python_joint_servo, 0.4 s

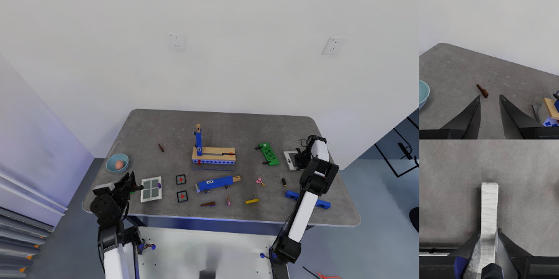R joints -24 139 120 -68 -2 60, 437 -496 14, 0 0 -100, -99 -10 0, 13. L joints 25 9 21 -21 22 -13, 221 334 238, 98 6 -18, 11 -95 28, 19. Camera -105 -5 890, 64 3 -77, 5 -100 1
right.servo_j([-0.413, 2.430, 2.095, -1.182, -0.038, 1.044])
right.gripper.move(0.013)
left.servo_j([0.442, 0.155, 0.370, -0.372, 0.380, -0.232])
left.gripper.move(0.019)

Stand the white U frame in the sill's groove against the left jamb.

right.servo_j([-0.388, 2.345, 2.053, -1.186, -0.020, 1.039])
right.gripper.move(0.000)
